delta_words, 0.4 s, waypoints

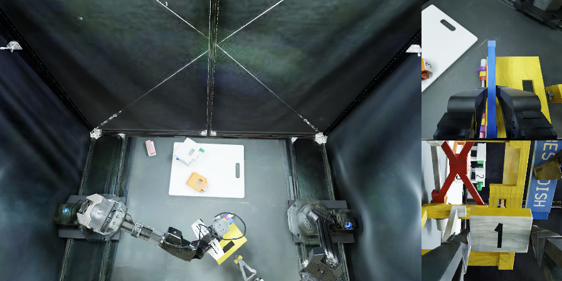R 146 1154 3, -62 4 79, -6 -100 0, 42. L 57 1097 109, 48 79 38, 62 0 -79, 10. Camera 1254, 2 91 42, 100 -3 0

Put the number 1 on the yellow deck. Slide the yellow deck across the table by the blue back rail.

R left 1 up 3 tipleft 1 close 42 L right 2 up 2 near 1 tipaway 0 close 10
